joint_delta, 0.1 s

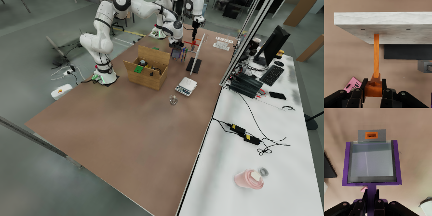R joints -84 -51 120 -95 89 118 87, 418 116 162, -10 58 -81, -99 -13 3, 15. L joints -38 6 10 -123 5 133 -37, 524 286 213, 10 2 -99, 12 -99 -1, 27. Camera 847 -1159 868, -23 55 -81, 88 47 7

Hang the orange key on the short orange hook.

R476496496548511493514485 L500500500500500501500473
